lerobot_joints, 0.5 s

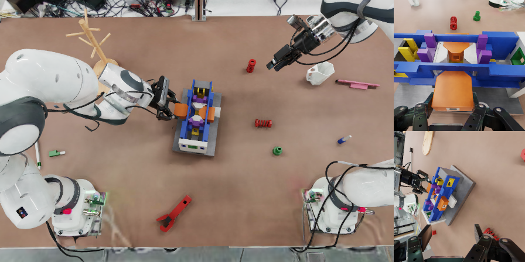R joints 11 0 -1 -126 47 109 -40, 450 -273 272, -26 64 -72, 36 -63 -69, 70. L joints -52 14 11 -137 -91 142 136, 349 106 104, -10 -70 -71, -99 12 1, 60. Camera -86 22 1039, 34 0 -94, -1 -100 0
{"right_j1.pos": 11.1, "right_j2.pos": 0.3, "right_j3.pos": -1.1, "right_j4.pos": -126.2, "right_j5.pos": 46.7, "right_j6.pos": 109.3, "right_j7.pos": -40.4, "right_grip.pos": 82, "left_j1.pos": -52.4, "left_j2.pos": 13.9, "left_j3.pos": 11.2, "left_j4.pos": -137.1, "left_j5.pos": -90.7, "left_j6.pos": 142.1, "left_j7.pos": 135.6, "left_grip.pos": 71}

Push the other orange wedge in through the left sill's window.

{"right_j1.pos": 11.1, "right_j2.pos": 0.3, "right_j3.pos": -1.1, "right_j4.pos": -126.2, "right_j5.pos": 46.6, "right_j6.pos": 109.3, "right_j7.pos": -40.4, "right_grip.pos": 83, "left_j1.pos": -52.1, "left_j2.pos": 15.4, "left_j3.pos": 11.1, "left_j4.pos": -135.4, "left_j5.pos": -89.5, "left_j6.pos": 140.1, "left_j7.pos": 135.9, "left_grip.pos": 24}
